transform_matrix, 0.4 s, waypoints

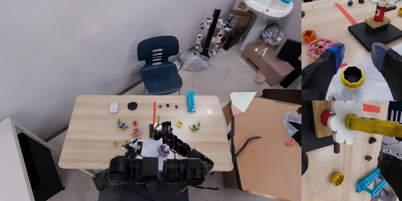R 340 -55 112, 71 23 -67, 68 5 74, 80. L 256 109 92, 89 -44 -14, -44 -90 0, 33. Camera -139 9 1249, 53 2 -85, 1 -100 -2
right matrix: -0.208 0.675 0.708 0.340 0.971 0.054 0.234 -0.055 0.120 0.736 -0.667 0.112; gripper: 0.080
left matrix: 0.129 -0.445 0.886 0.256 -0.061 -0.896 -0.440 0.109 0.990 0.003 -0.142 0.092; gripper: 0.033

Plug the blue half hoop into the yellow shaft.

right matrix: -0.190 0.680 0.708 0.341 0.977 0.062 0.203 -0.064 0.094 0.731 -0.676 0.109
left matrix: 0.266 -0.193 0.944 0.286 -0.017 -0.980 -0.196 0.157 0.964 0.035 -0.264 0.094; gripper: 0.032
